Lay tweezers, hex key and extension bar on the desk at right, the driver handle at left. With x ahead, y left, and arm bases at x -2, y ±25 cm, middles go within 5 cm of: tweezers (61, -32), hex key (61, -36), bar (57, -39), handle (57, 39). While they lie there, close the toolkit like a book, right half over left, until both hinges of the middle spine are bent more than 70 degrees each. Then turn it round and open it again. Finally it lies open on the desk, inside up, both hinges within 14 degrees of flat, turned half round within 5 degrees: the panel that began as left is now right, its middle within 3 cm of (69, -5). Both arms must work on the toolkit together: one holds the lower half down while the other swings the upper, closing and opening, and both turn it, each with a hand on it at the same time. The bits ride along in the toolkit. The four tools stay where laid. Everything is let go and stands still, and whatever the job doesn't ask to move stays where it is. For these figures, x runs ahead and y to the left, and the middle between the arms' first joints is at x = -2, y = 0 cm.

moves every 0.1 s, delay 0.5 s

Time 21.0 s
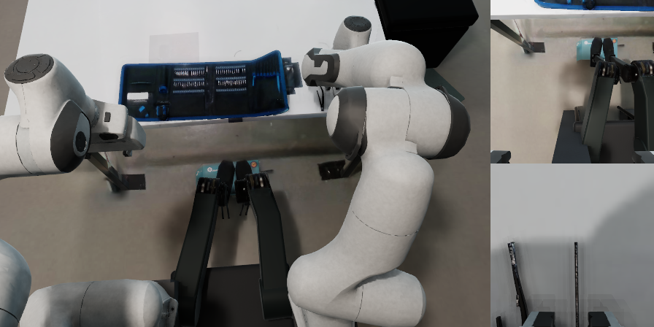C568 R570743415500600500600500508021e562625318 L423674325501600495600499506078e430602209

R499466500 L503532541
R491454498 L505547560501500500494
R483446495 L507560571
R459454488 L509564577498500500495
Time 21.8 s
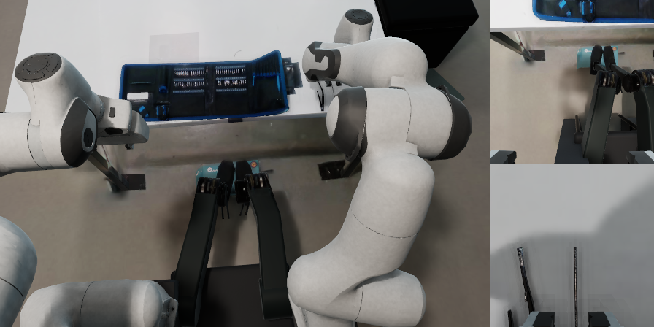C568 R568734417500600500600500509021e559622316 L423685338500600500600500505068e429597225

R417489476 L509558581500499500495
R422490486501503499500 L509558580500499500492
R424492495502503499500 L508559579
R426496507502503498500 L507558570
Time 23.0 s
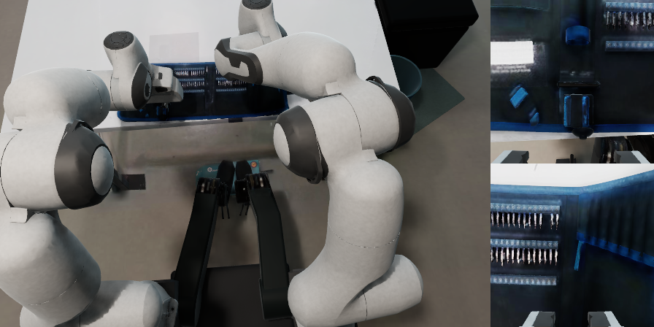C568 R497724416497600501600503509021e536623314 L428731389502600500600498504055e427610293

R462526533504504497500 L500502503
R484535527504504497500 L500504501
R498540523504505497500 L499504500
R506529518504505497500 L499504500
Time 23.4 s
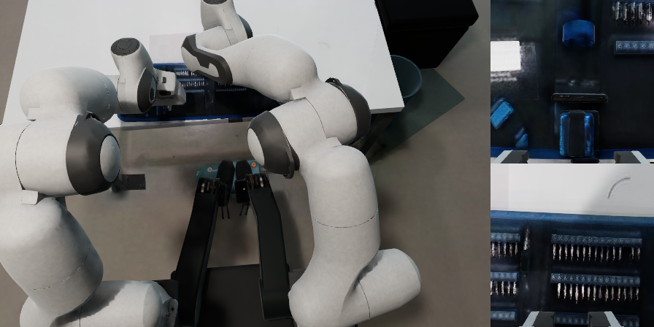C568 R473728424497600502600503508021e525637321 L428735391501600500600499505055e427613297

R508514515504504497500 L499502500
R507501513504504497500
R506493512504504497500
R506492510504504497500
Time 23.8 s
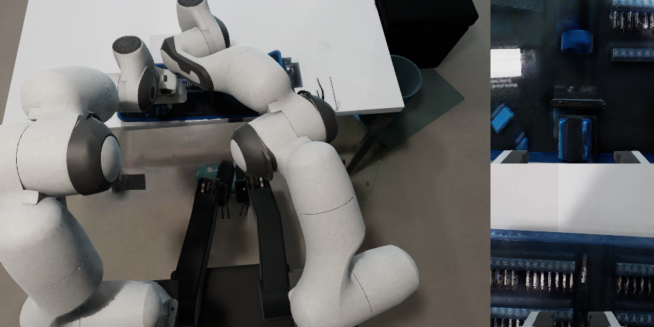C568 R461739429497600502600503508021e518654326 L429735392500600500600500505055e427614298

R506494508504503497500
R506497506503503498500
R504499503
R503500502
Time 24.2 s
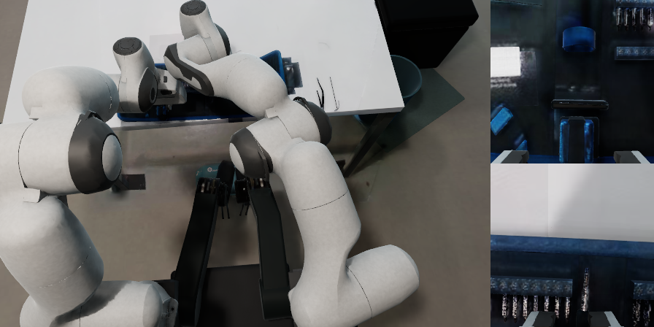C568 R462743430497600502600503508021e518660327 L428736392500600500600500505055e427614298

R502500501
hold
hold
hold
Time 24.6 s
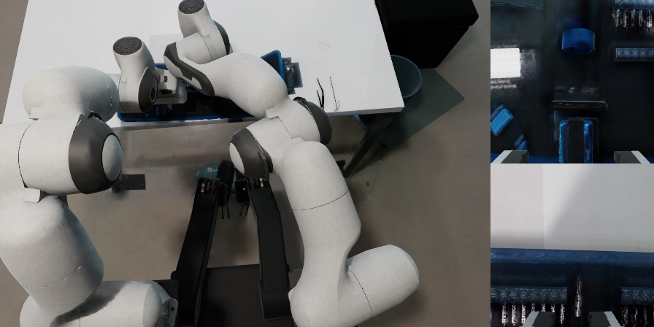C568 R463741432500600505600500505021e518660327 L428736392500600500600500505055e427614298

hold
R499501498
R499501498
R500500498
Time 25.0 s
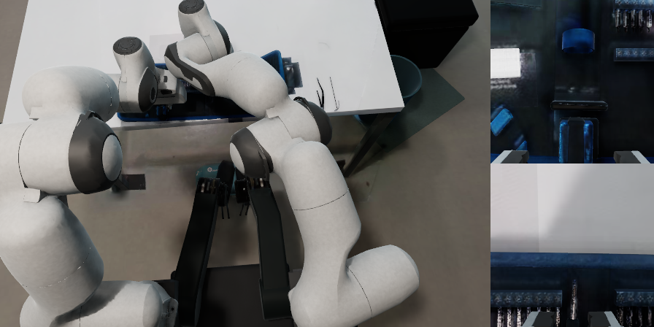C568 R463741433500600506600499504021e518660327 L428736392500600500600500505055e427614298

hold
hold
hold
hold
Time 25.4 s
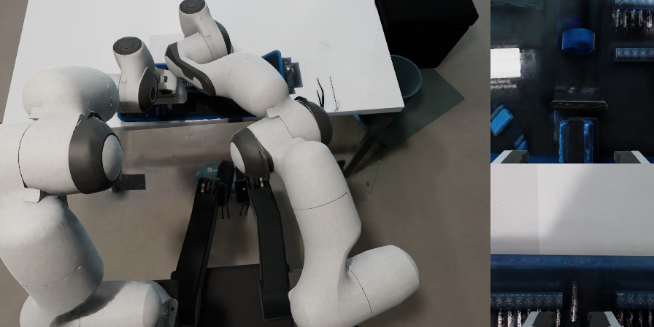C568 R463741433500600506600500504021e518660327 L428736392500600500600500505055e427614298

hold
hold
hold
hold
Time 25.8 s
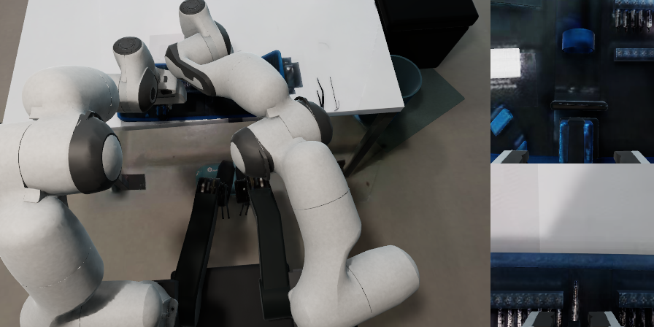C568 R463741432499600506600500504021e518659327 L428736392500600500600500505055e427614298

hold
hold
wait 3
R500504500 L501505499
R501507500 L502509500
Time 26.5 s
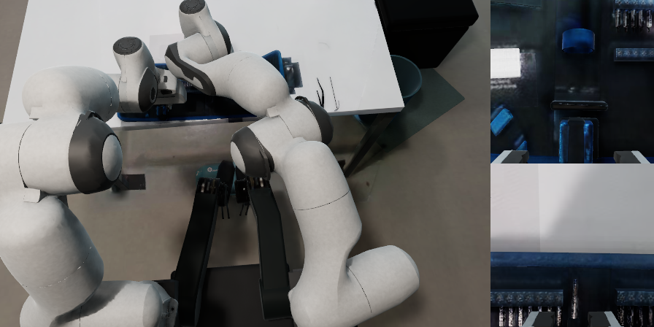C568 R463741432500600506600500504021e518659327 L428736392500600500600500505055e427614298

R501509500 L502514500
R501511501 L503519500
R501512501 L504523501
R500513502 L504525502
R500511503 L503521503
R499509503 L502516504
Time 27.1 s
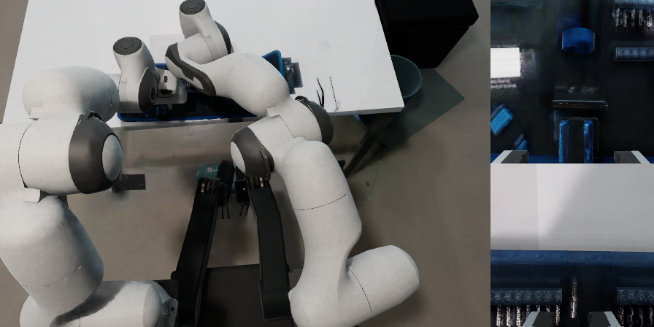C568 R464742432500600505600500504021e518659327 L428736392500600500600500505055e427614298

R499507504 L501511505
R499506504 L501508505
R499506504501500500495 L501507505501499500495
R499506504501500500495 L501507505501499500495
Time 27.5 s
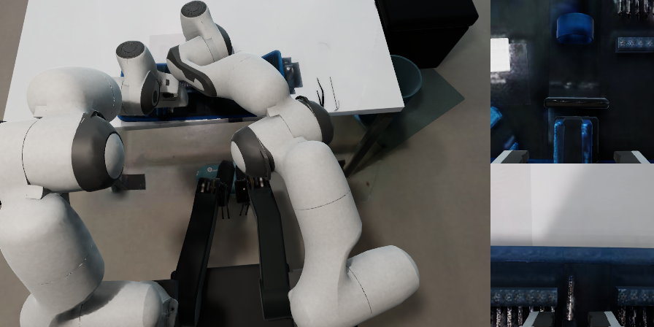C568 R464744431500600505600500504021e519659327 L429740391500600499600500504055e427615300

R499506504501500500493 L501507505501500500493
R499506504500500500495 L501506504501500500493
R498506504500500500495 L500504504500500500495
R499506503500500500495 L500502503500500500493
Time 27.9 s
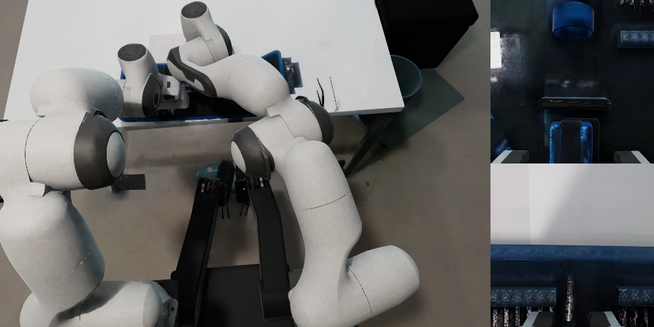C568 R464744431500600505600500505019e519659327 L429741391500600499600500504050e427616301

R500506502 L500499503500500500493
R500506501 L500498502500500500493
R500506501 L500499500500500500493
R500506501500500499506 L500499499499500500495
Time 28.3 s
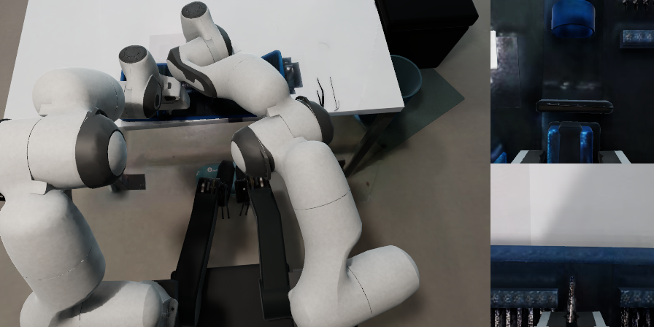C568 R464744432500600505600500505004e519659327 L430743391501600500600499505038e427617301

R500506501 L500500499499500500493
R500506501 L500500499499500500506
R500506501
R500506501
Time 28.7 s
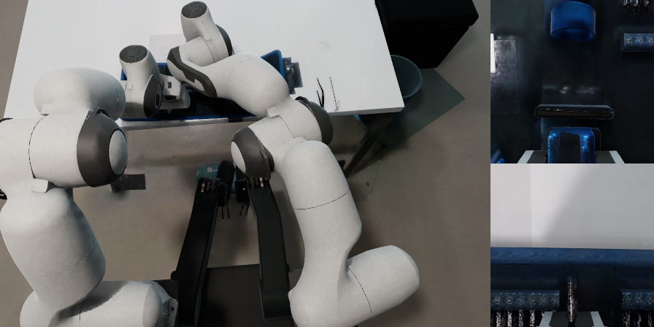C568 R464744432499600506600500504004e519660327 L430743392501600501600499505027e427617302

R500506501
R500506501
R500506501
R500506501
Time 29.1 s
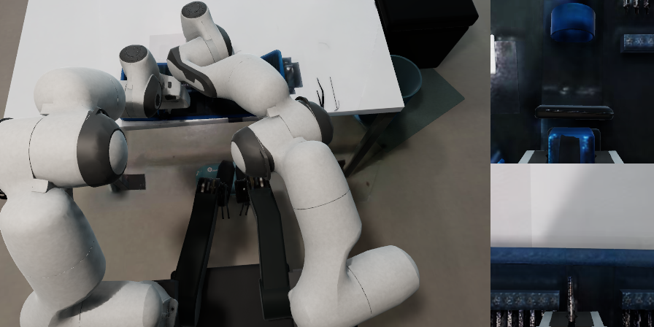C568 R464744432499600506600500504004e519660327 L430743392500600501600499505027e427617302

R500506501
R500506501
R500506501
R500493501 L500488500
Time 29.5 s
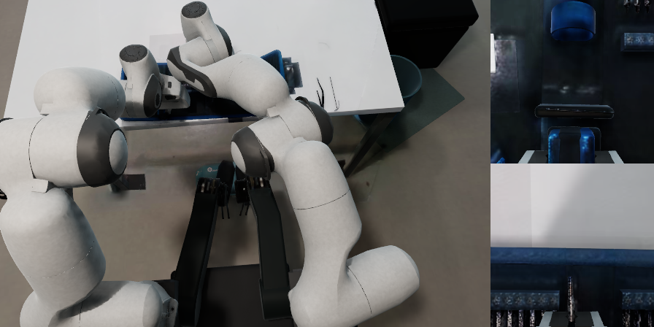C568 R464744432499600506600500504004e519660327 L430743392500600500600500505027e427617302

R500481501 L500476500
R504470498 L497466499
R508460496 L494458498
R528458483498499499500 L475461495
R548460470497499499500 L456467494
R569466456496498498500 L435478493501499500500
R581471445495499499500 L421487492
R586473436495499499500 L416492492
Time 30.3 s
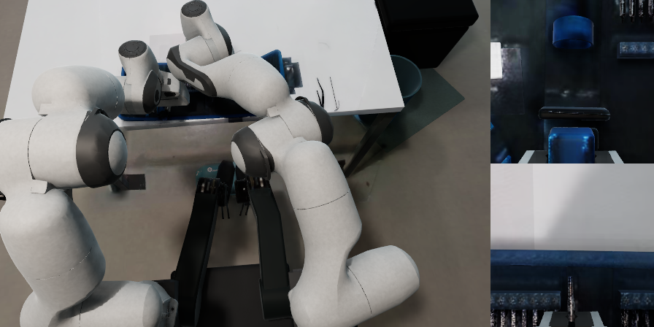C568 R464741433499600507600501504004e520657327 L429739394500600499600500505027e427616301

R586474431495499500500 L417493494500501498500
R584475429496499501500 L424495497
R581475429496499501500 L430499500501500497500
R580476431496499502500 L450511503501500497500
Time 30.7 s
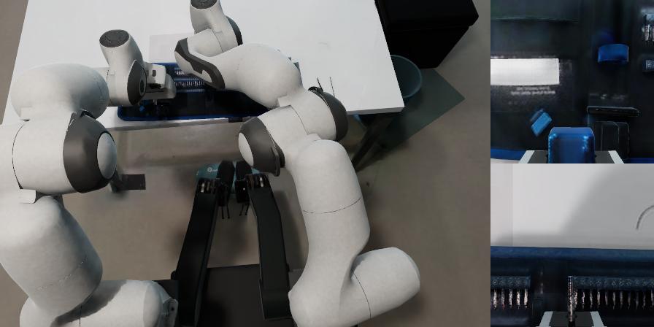C568 R481733428500600506600499506004e527640323 L410732393499600500600502508027e422614297

R579477434496500503500 L467523504501501497500
R580482444497501503500 L487533505501501496500
R582486453498501503500 L498538506501502496500
R584493466499501503500 L502531507503502497500
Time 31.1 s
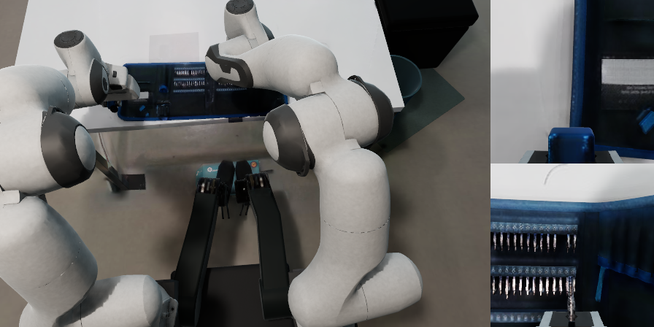C568 R506729415503600503600497508004e538622314 L385730391497600499600503509027e415615297

R585499477499502503500 L502522507503502497500
R586503486499502503500 L502512506504501497500
R585505491499502503500 L503506506504501497500
R582507495500502503500 L503502506504501497500
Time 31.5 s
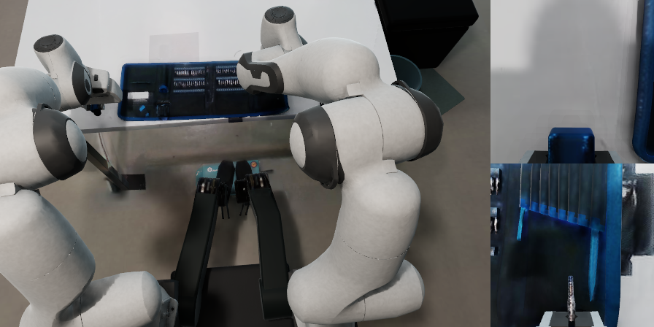C568 R530726403502600501599497510004e547612306 L379739391498600497600503509027e411619301

R579510498500502503500 L503501505504501497500
R562518499500502503500 L503500505504501497520
R546526501500502503500 L503500505504501497520
R523534503500502503500 L503500505504501497514
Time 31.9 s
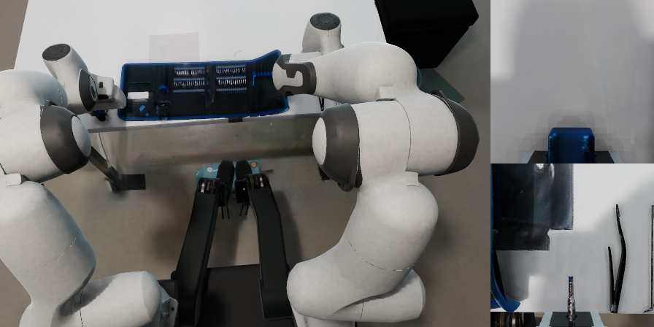C568 R557727401503600500599497510004e555610303 L379744391498600497600503509027e410622303

R508540503500502503500 L503500505503501497500
R499532503500502503500 L502501503503501497500
R498522502500502503500 L502501501
R498511502500502503500
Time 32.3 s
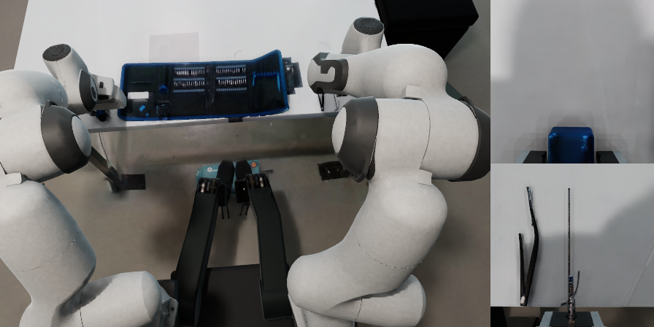C568 R578733400503600500599497510004e561613306 L379744392498600497600503509047e410622304

R498504502500502503500
R498499501500502503500
R498498500500502503500 L499500498
R498497500500502503514 L499499498
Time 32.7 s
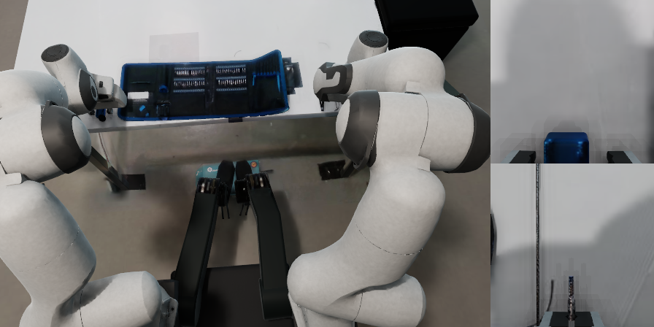C568 R579743400502600500599498510004e563617310 L379744393500600500600500508046e410622304

R498497500500502503511
R498498500500502503508
R499498499
R499498499
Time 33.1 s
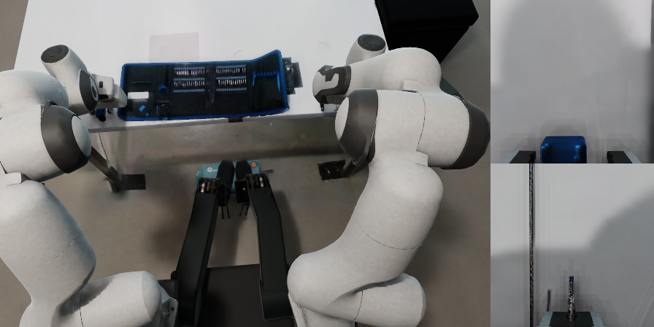C568 R579745400502600500599498510004e563619312 L379744393500600500600499508046e410622304

R500498498
R500498498
R500498498
R500498498
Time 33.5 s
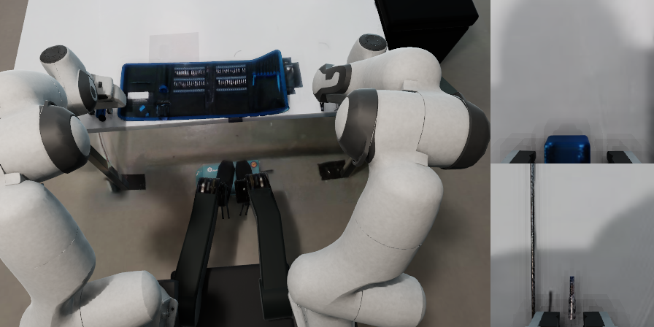C568 R579744401500600500600500509013e563619312 L379744393501600500600499508046e409622304

R500498498
R500498499
R500498499
R500498499
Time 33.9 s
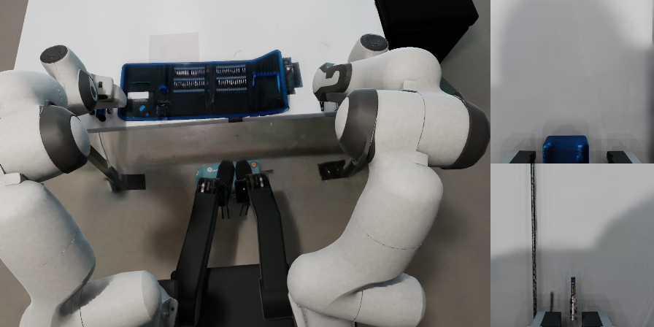C568 R579744401499600500600501508013e563619312 L379744393501600500600499508046e409622304

R500498499
R500498499
hold
hold
hold
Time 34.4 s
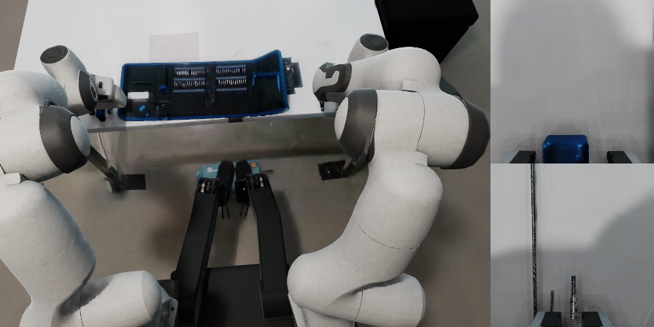C568 R579744401500600500600500508013e563618312 L379744393501600500600499508046e409622304

hold
hold
hold
hold
hold
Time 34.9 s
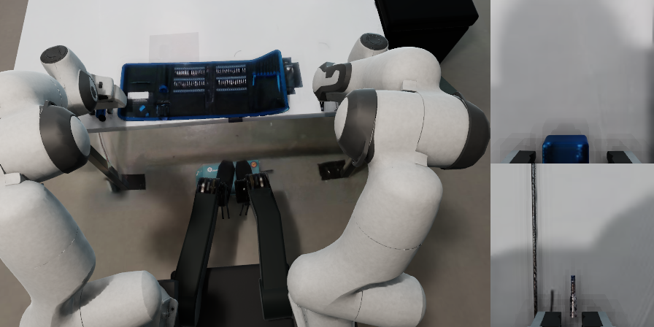C568 R579744401500600500600500508013e563618312 L379744393501600500600499508046e409622304

hold
hold
R500484499 L500483500
R500467499 L500466500
R493457501501500501500 L509456502501503499500
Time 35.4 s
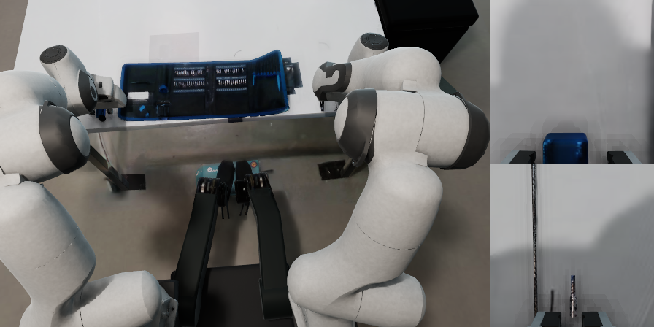C568 R579744401500600500600500508013e563617311 L379744392501600500600499508046e410621303

R486451503502500502500 L517453501502506498500
R467462507507499507511 L538466504507516495495
R451476510511498512511 L555482505511524492495
R437490513513497516515 L567496507514529490493
R433498516515497517508 L570505509516531489494
R434501518516497517514 L569507510517532489495
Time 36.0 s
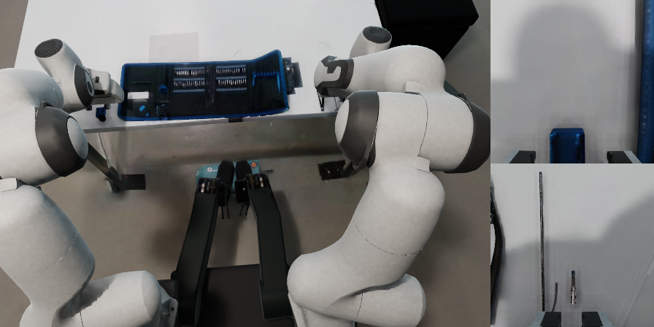C568 R578735402499600500600501508013e562615308 L380734394501600503600499506046e411618300

R436500520516498517509 L567505512518532490496
R438501522516498517515 L566504514518532490493
R440503524516499518509 L567505516518532489495
R453513524512499513507 L568507519519532489496
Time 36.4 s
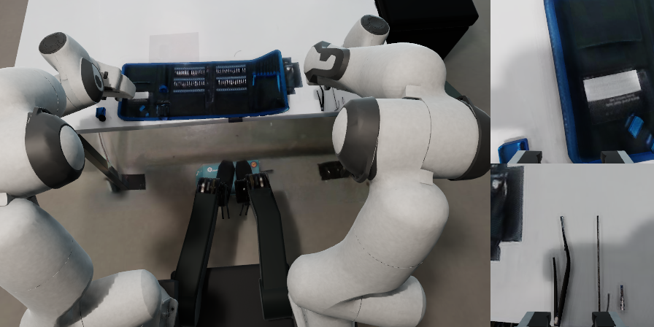C568 R560727406484598511598515511032e560611304 L399729397512598514597491479028e412613295

R467522523508500508500 L568510522519532488493
R484521520505501504500 L568511524519531487493
R494515520504502503500 L569511525519531486500
R499508518503502503500 L560513527517527486495
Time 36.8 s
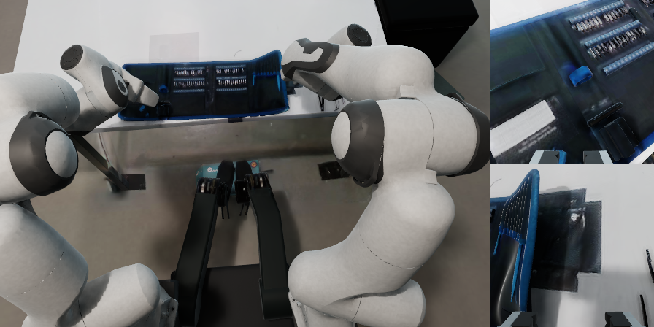C568 R536726411464590527593532519049e560612306 L424729399532591525580489441019e409614295

R501502516503502503500 L552516529516524486495
R501500515503501502500 L532525528511515489496
R501500513503501502500 L516533525507507492500
R500501511502501502500 L505527522504502494500
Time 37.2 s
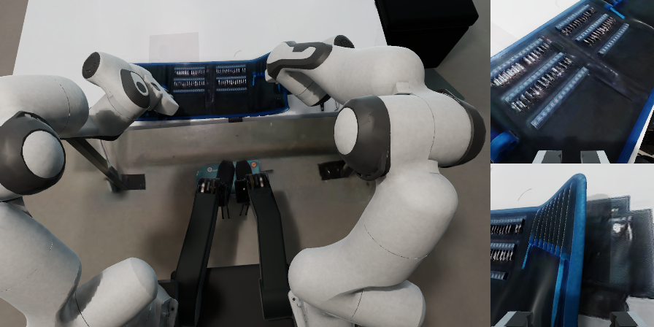C568 R530731412461587529592534520049e561615309 L445730400549583526554495416007e404619298

R500503508 L501518520503500496500
R500503505 L500509519502500497506
R500502502 L499503518502500498500
L499501517
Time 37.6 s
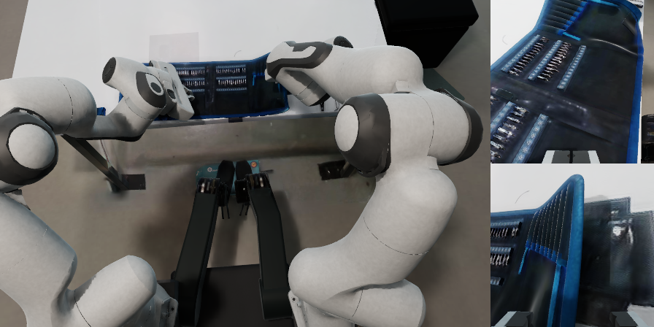C568 R530730415460586531592535520049e562617311 L456737402559577524539499408002e399627304

R499499498 L500501515
R499498498 L501502513
R500498498 L502503510
R501498498 L502503506
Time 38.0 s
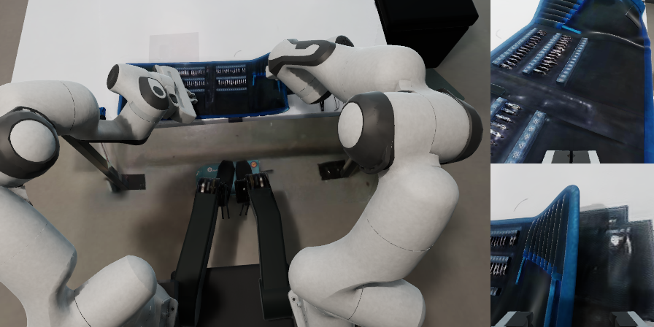C568 R530731417459586532591536520049e563618312 L456739403561576525539499408002e397632306

R501498498 L502501502
R501498498
R501498498 L501497498
R501498498 L500497498
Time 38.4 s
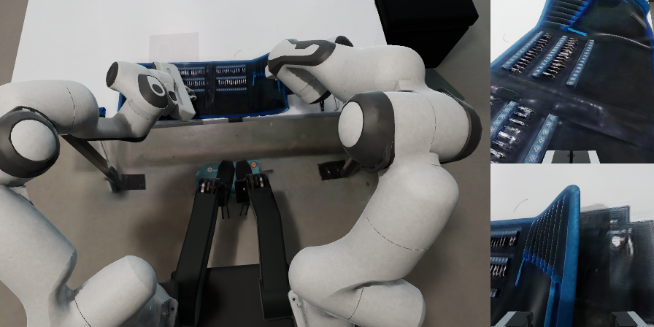C568 R530731417459585532591536520049e563619312 L456740407561575526538501408002e396634307

R501498498 L499497498
R501498498 L498498497
R501498498 L498498497
R501499498 L498498497
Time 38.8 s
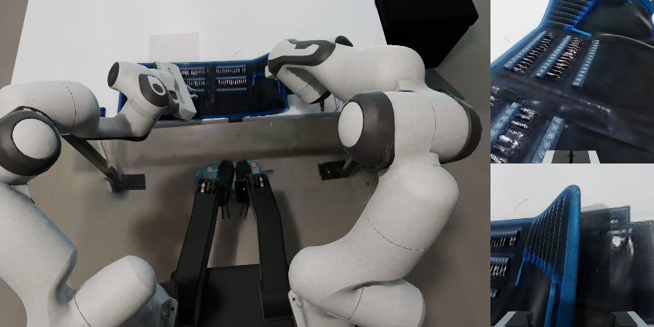C568 R530731417459585532591536520049e563619312 L457741408562574526539500408002e395636308

R501500497 L498498497
R501501497 L498498497
R500501497 L498498497
R501501497 L498498497
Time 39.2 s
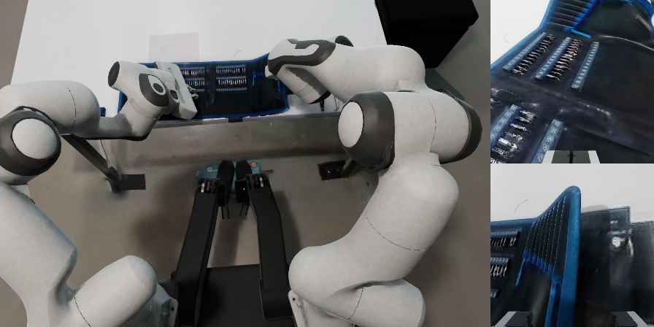C568 R530731417459585532591536520049e563619312 L457740408562574526539499408002e396636308

R501501498 L498499497
L498500497
L499501497
L499501497
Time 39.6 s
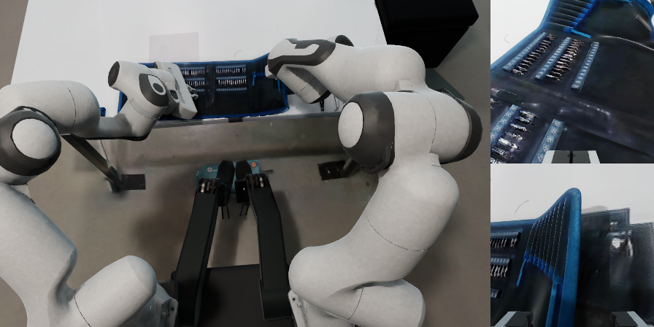C568 R530731417459585532591536520049e563618312 L457740408562574526539499408002e396635308

L499501498
hold
hold
hold
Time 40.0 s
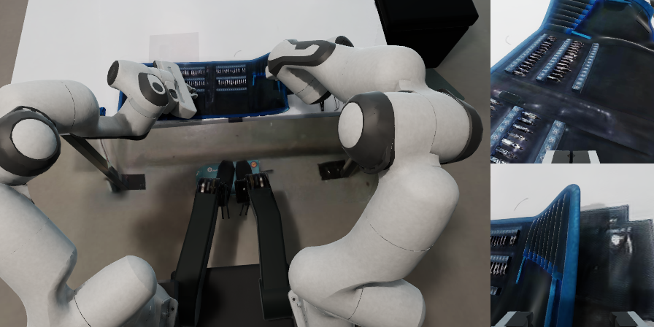C568 R530731416459586532591536520049e563618312 L456740408562574526539500408002e396635308

hold
hold
R497504502 L501503501500500500490
R495509504 L500506501
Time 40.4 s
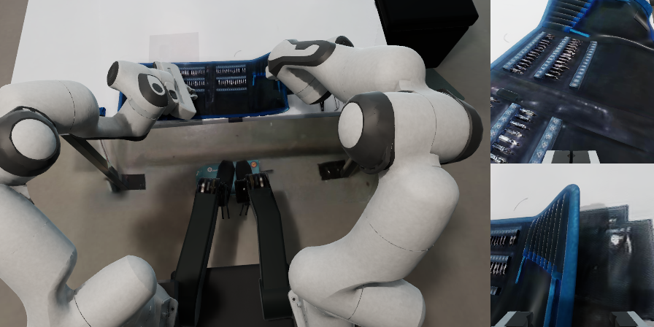C568 R530731416460586532591535520049e563618312 L456740407562575525539499408002e396635308

R493513505 L500509501
R491517507 L501511502
R490521509 L502514502
R490523511 L503517502
R493519513 L505523501
R495515514501503501500 L506528500
R497510514502503501460 L506533500
R497508514502503501460 L506537500503500499498
R498507513502503501465 L506537500503500499498
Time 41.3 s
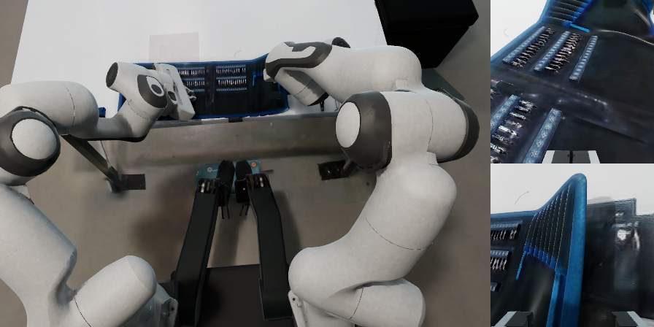C568 R528735415460587530591535521049e562619313 L455742406561575525539499408002e396635308

R503511510501502500478 L505536499
R504512510501502500479 L505536499
R504512509501502500479 L505536499
R504512509 L505536499
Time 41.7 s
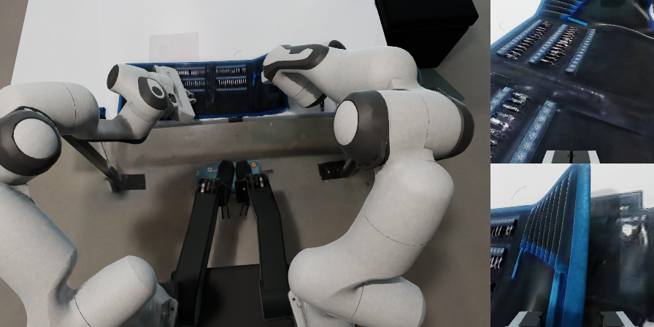C568 R526735416459586531591535521022e562621314 L455743405561576524539498408002e396635308

R503511509 L505536499
R503511509 L505536499
R503511509 L505536499
R503511509 L505536499
